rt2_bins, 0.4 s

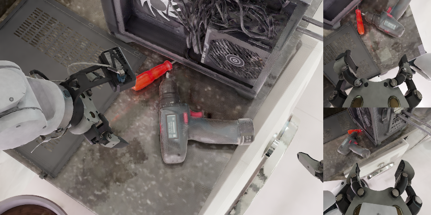R 425 -205 151, 69 54 -48, 60 -80 -5, 105. L 409 188 144, 33 -39 -86, -77 -64 0, 121. Camera 184 48 861, 33 6 -94, 18 -98 0

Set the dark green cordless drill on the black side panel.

0 123 133 125 129 124 145 33 137 94 120 134 132 108 18
